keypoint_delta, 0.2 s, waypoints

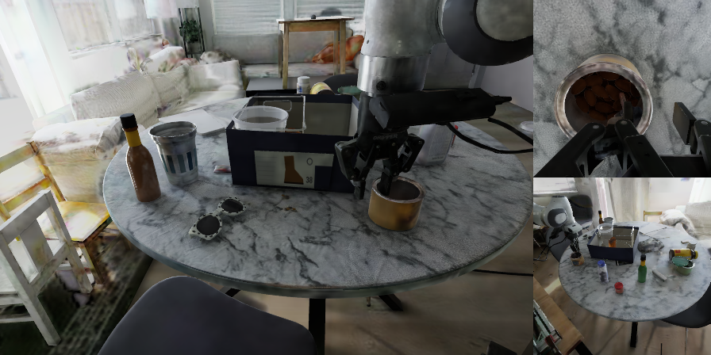R 168 279 430, 0 100 0, -98 0 -19, 43. Camera 340, -2 50 87, 100 4 0

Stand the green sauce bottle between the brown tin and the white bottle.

R501498500495499499504499500
